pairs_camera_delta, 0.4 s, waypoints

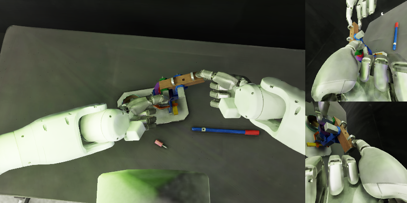R 131 -69 877, -89 -23 39, -33 -24 -91, 25, tips -50 -74 198, -48 -108 198, -29 -74 101, -9 -77 96, 10 -85 87. L 38 -5 895, 95 -28 11, -2 30 95, 13, tips -41 85 192, -42 107 192, -23 80 98, -2 81 92, 15 86 84. Camera 1053, 0 -28 -96

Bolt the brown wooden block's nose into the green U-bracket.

R: position x=-1 y=+1 z=+0 rotation rx=-0.2 ry=-0.1 rz=-0.2 grip=+14 thumb thumb_x=-3 thumb_y=+6 thumb_z=+2 index index_x=-1 index_y=-4 index_z=+1 middle middle_x=+0 middle_y=+0 middle_z=+0 ring ring_x=+0 ring_y=+0 ring_z=+0 | L: position x=+0 y=+0 z=+0 rotation rx=+0.0 ry=+0.1 rz=+0.0 grip=+11 thumb thumb_x=-2 thumb_y=-4 thumb_z=+2 index index_x=-1 index_y=+2 index_z=+1 middle middle_x=+0 middle_y=+0 middle_z=+0
